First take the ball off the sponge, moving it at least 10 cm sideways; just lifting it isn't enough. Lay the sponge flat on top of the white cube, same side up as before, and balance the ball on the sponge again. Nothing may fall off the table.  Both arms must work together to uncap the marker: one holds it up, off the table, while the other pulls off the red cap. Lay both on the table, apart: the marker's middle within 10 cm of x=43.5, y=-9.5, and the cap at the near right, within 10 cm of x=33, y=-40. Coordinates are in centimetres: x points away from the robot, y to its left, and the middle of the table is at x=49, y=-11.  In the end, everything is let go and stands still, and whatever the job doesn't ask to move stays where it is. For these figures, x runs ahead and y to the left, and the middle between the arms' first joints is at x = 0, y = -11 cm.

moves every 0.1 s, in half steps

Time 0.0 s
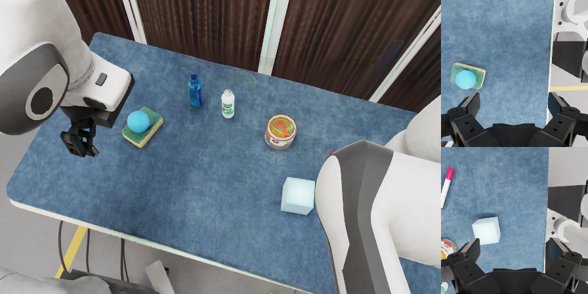C564 R561641291497600498470497405085e529555179 L443639329498600499471499404085e409555216

R475508515500490500500 L500520523
R450516530500482500500 L500538544
R444520536500478500500 L498546552
R429528545500474500500 L495562564
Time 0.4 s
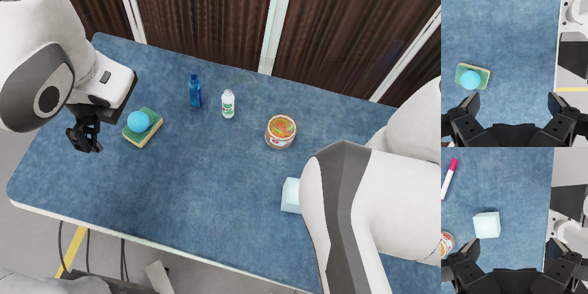C564 R556642294499600499476499403085e531555180 L444643333499600501472500404085e411553220

R427532549501472502500 L491568573
R420536555501468502500 L489572582
R438530544499474502500 L490556569
R436530547499474502500 L489556572496502501500
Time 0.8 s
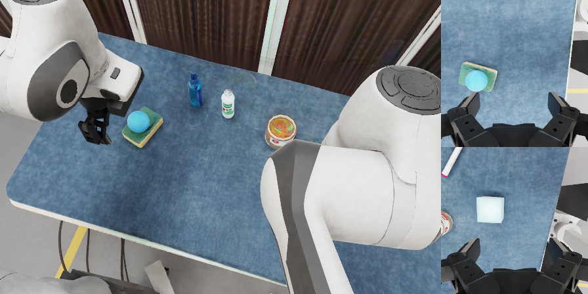C564 R545645300500600500489500401085e533552184 L443651341499600500472500404085e414549232

R433528550499472502500 L490558575
R422530557499470502500 L489562582
R438526546497476503500 L489552565
R434528547497476503500 L492556567
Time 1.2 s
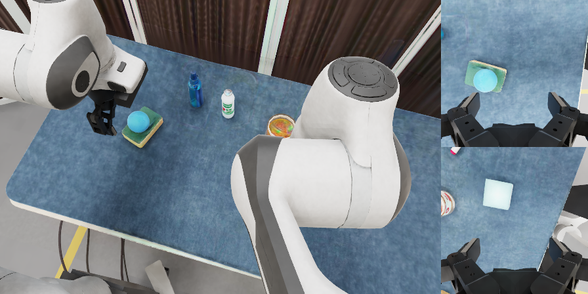C564 R536648306500600500502500400085e535550191 L443658350500600500472500404085e417547244

R433530550497474503500 L491560571
R422532557499470502500 L490564577500502500500
R415534559499468502500 L491572579
R411536562497466503500 L490578577
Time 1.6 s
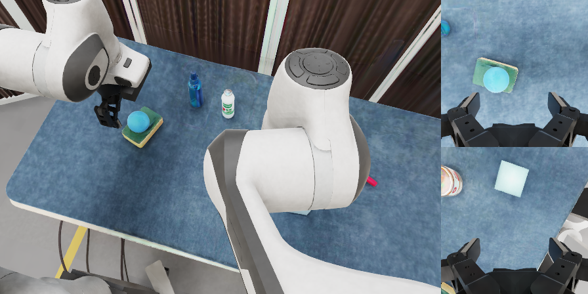C564 R526651312501600501516501401085e535548199 L443666359500600501472501404085e420547256

R415536559497468503500 L494576574
R417536560497468503500 L494578562
R422536557497470503500 L496576547
R430534553497472503500 L497570534
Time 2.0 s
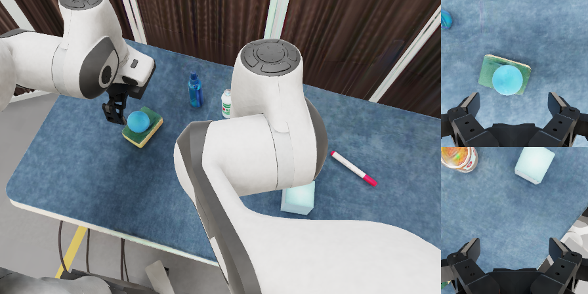C564 R514655319500600501530501405085e535547210 L442676366499600500472500404085e423549269

R446528544496478501500 L497556526
R456524537498482501500 L497536519
R463522533498484501500 L498520515
R469520529498484499500 L497510513
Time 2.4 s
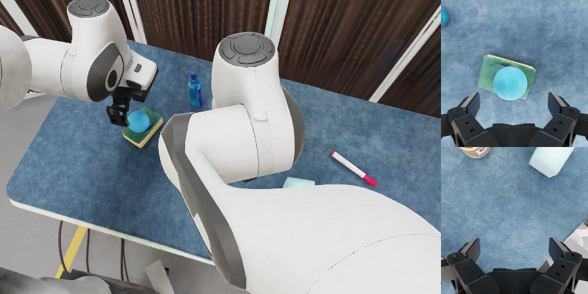C564 R508657323499600500538500407085e534547217 L442681368499600499472499404085e425550274

R474518526499486498500 L497506511
R476516525499488498500 L496508509
R479516522499488498500 L496508507
R481516520499488498500 L496510507
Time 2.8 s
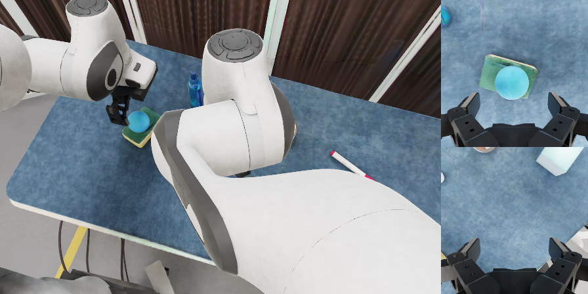C564 R504658326500600500542500409085e534547220 L442681368499600500472500404085e425550274

R481516520499490498500 L497508505
R482516517499490498500 L501506504
R488514516499492498500
R491512513499494498500
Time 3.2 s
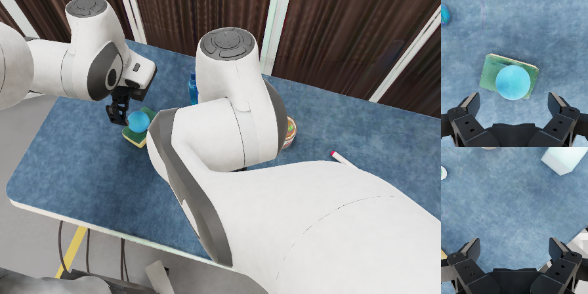C564 R503659327500600500544500410085e534547222 L441682369500600500472499404085e425550275

R495512512
R496510509
R496510509
R496510507
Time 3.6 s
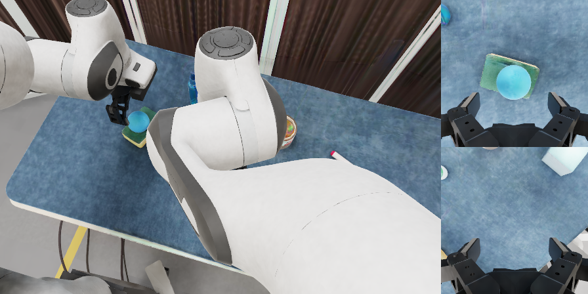C564 R503659327500600500544500410085e534547223 L442682369500600500472500404085e425551276

R496510507
R497508505
R499504502
hold
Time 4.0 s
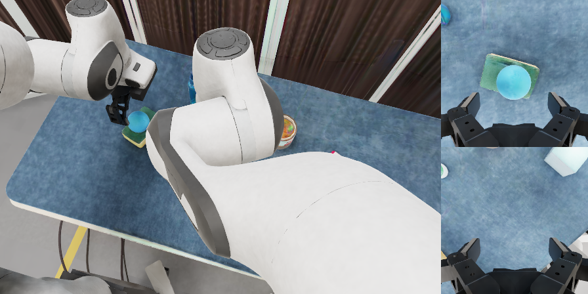C564 R502661328501600500546499411085e533547225 L442682369500600500472500404085e425551276

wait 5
L498526499
L498548499
L498566501
L496574501
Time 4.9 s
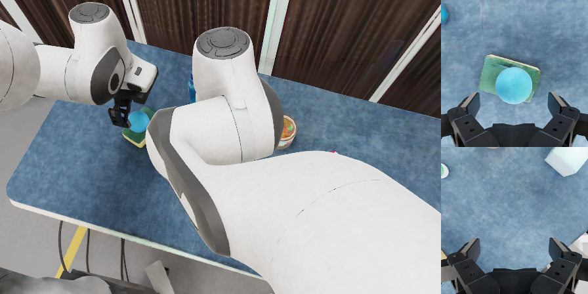C564 R502661328500600500546499411085e533547225 L442685369500600500472500404085e425551277

L496560501
L498550501
L499540502
L499534502
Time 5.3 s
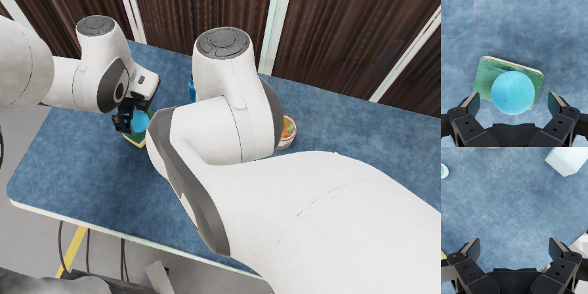C564 R502660328500600500546500411085e533547225 L442693369500600499472499404085e427554283

L499530502
L499530502
L499530502
L499530502
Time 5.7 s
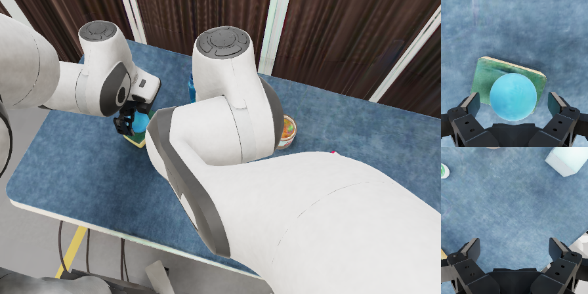C564 R502660328500600500546500411085e533547225 L442696369500600500472499404085e427555286

L499526502
L499520502
L499514502
L499510502
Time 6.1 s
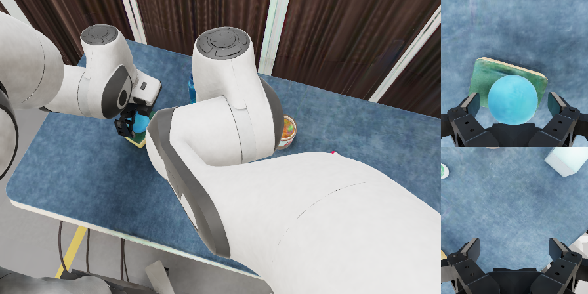C564 R502660328501600500546500411085e533547224 L442698369500600499472499404085e428555287

L499508502
L499508502
L499506502
L498504501
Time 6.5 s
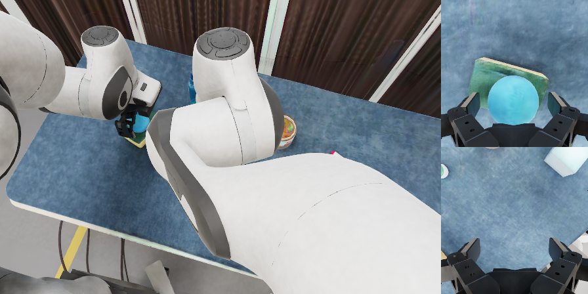C564 R502660328501600500546500411085e533547224 L442699369500600500472500404085e428556288

hold
hold
hold
hold
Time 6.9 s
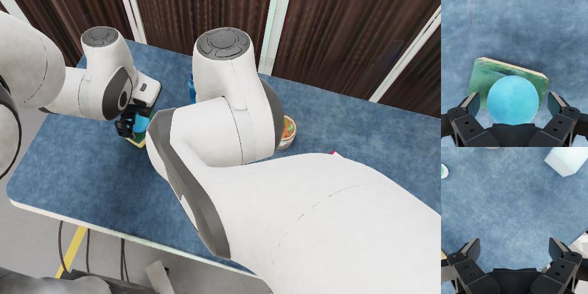C564 R502660328501600500546500411085e533547224 L441700369500600500472500404085e428556288

hold
hold
hold
L501500502500500500460
L500500500500500500460
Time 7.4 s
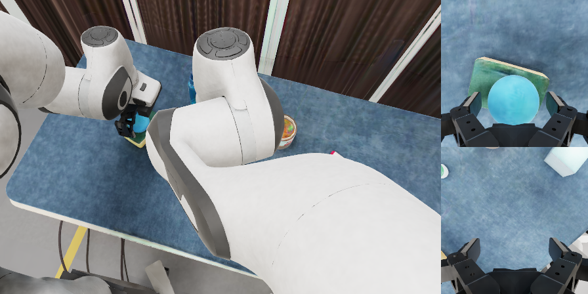C564 R502660328501600500546500411085e533547224 L441699369500600500472500404081e428556288

L500500500500500500460
L500500500500500500460
L500500500500500500460
L500500500500500500460
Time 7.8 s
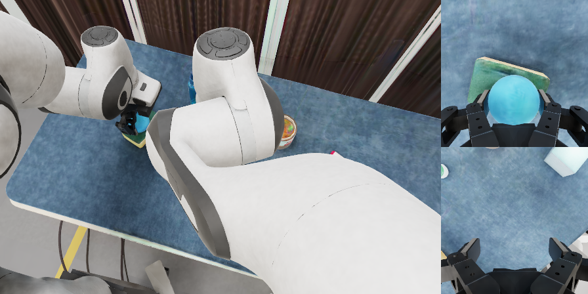C564 R502660328501600500546500411085e533547224 L441699369500600500472500404057e428556288

L500500500500500500460
L500500500500500500460
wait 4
L498470499
L497440497
L496430495
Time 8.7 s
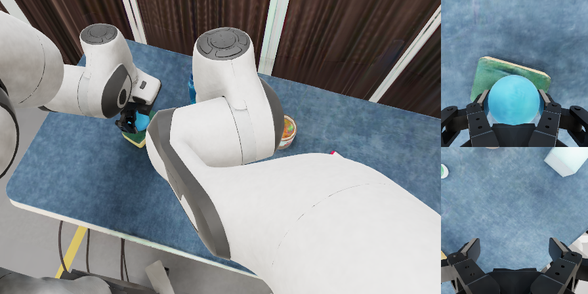C564 R502660328501600500546500411085e533547224 L442697370500600500472500404057e427555286

L478416479
L459412464
L443412451
L447432450
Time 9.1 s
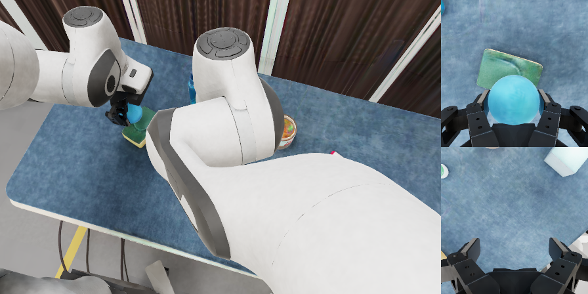C564 R502660328501600500546500411085e533547224 L438686370501600501472501404057e425551278

R481508514500496500500 L440442440
R464514527500492500500 L434448433
R447520540500488500500 L423450426
R452520542501488502500 L436458435
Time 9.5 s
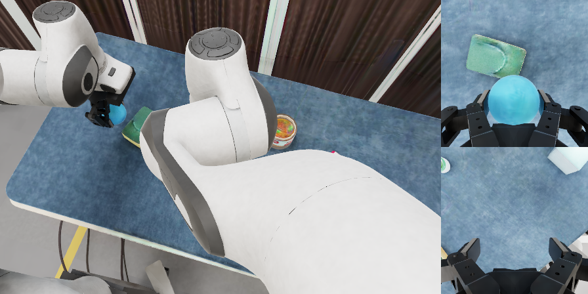C564 R498661329501600499548499412085e533548226 L429680364501600500472501404057e421549269

R441526556501486502500 L434458433
R434530568500484500500 L433460431
R422534578502480499500 L425458425
R432532571502484501500 L438466434
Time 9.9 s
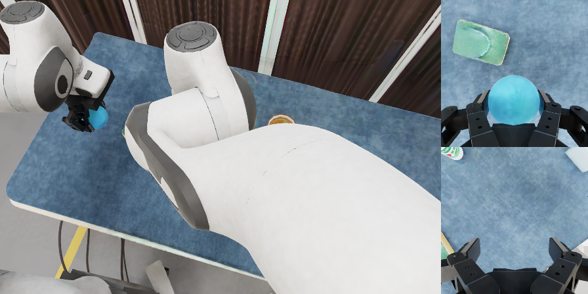C564 R490664334501600499555499416085e531550235 L419675358501600500472500404057e418547260

R429534572501484502500 L438464432
R425536575501484502500 L437462430
R419536581502482501500 L430460426
R432530569502486501500 L443468437
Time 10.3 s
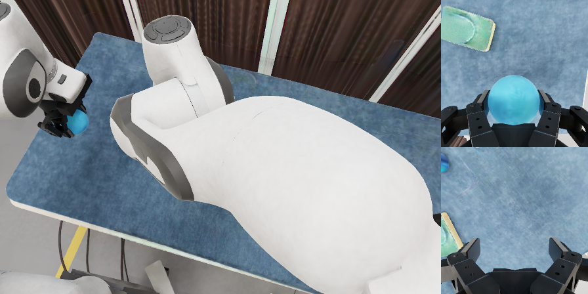C564 R483667340501600499560499420085e529553244 L411671353501600500472500404057e416547252

R430532569501486502500 L443466435
R426532570501484502500 L440466434
R419534576501482502500 L432464427
R434530562500486500500 L448472440
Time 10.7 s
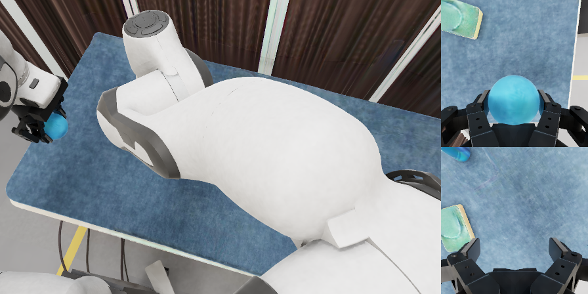C564 R472671348500600500567500426085e526558254 L401666346500600500472500404057e415547242

R432532562498484501500 L447472438
R431532565498484499500 L447472436
R422532571498480499500 L440470432
R416536577498480501500 L455476442
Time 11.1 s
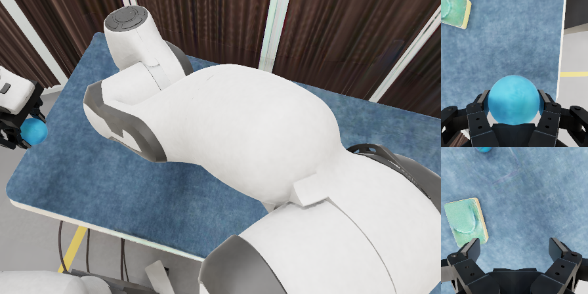C564 R463674355500600500572500431085e523564262 L392661340500600500472500404057e414548235

R412540578498480501500 L475486455
R416542577498480501500 L495494468
R419548576500480500500 L503502474
R425550575500480500500 L504504476
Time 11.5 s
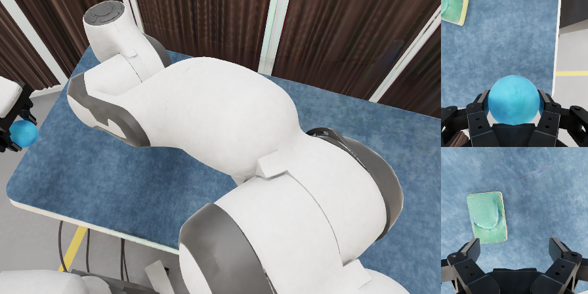C564 R452679362500600500579500438085e517574271 L390660338501600501472501404057e414549231

R434550568500482500500 L502504477
R448542558498486501500 L503502481
R463542548500490500500 L503500487
R476540540500494500500 L502498493
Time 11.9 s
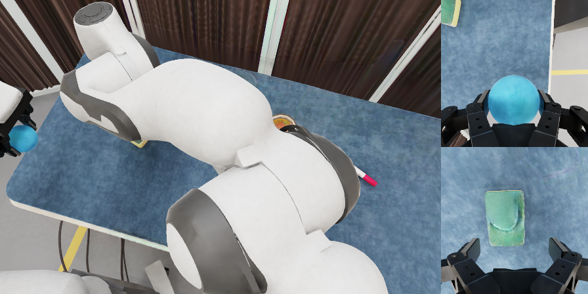C564 R445684367500600500582500443085e513583277 L390660335500600500471500404057e414550229

R484540531 L504498499
R489536526
R490532524
R490528524501496498500
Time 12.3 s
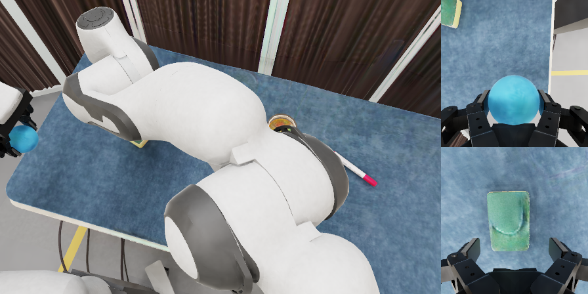C564 R443689369500600499582500443085e512586279 L390660335500600500471500404057e414550228

R490526524
R490528524
R491526521
R493520521
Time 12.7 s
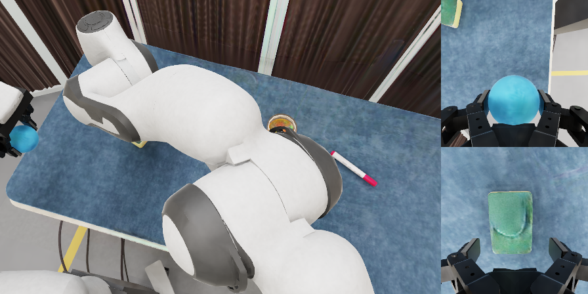C564 R443691369500600499583499444085e511588279 L390660335500600500472500404057e414550228

R495516520
R495510520
R495508520
R495508518
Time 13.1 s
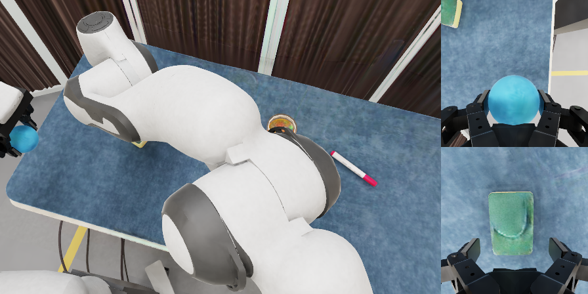C564 R443691370500600499583499444085e511589280 L390660335500600500472500404057e414550228

R497510518
R495510514
R496508509
R500504506 L497498503
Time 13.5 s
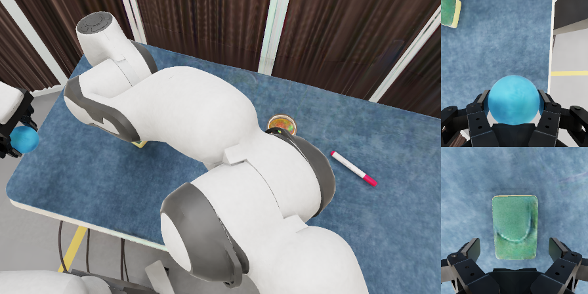C564 R442693371500600500583499445085e510591281 L390661335500600500472500404057e414550228

L497498503
L497498503
R501496498 L497498503
R501498498
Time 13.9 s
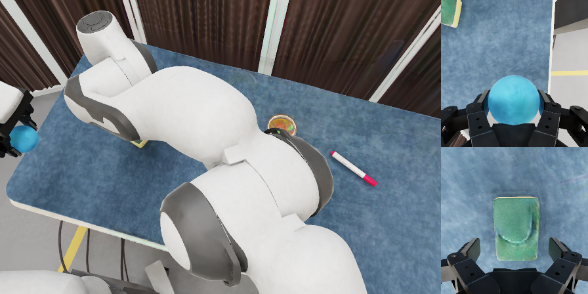C564 R442693372501600500583499445085e510592281 L390660335500600500472500404057e414550228

R501498496
R501498496
R501498496
R501498496
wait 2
R503524497
R506546498500498500500
R506562498
R505566503
R500558508
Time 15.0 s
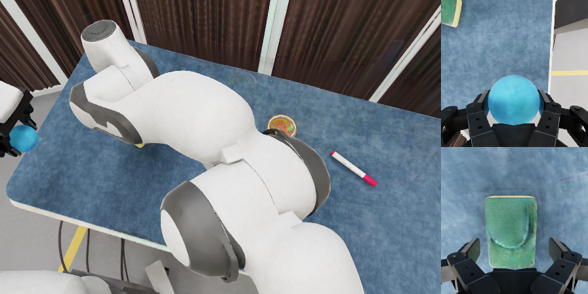C564 R444700371502600498584497445085e509594282 L390660336500600500472500404057e414550229

R496548509
R494538510505498505500
R493532510505498505500
R493528510505498505500
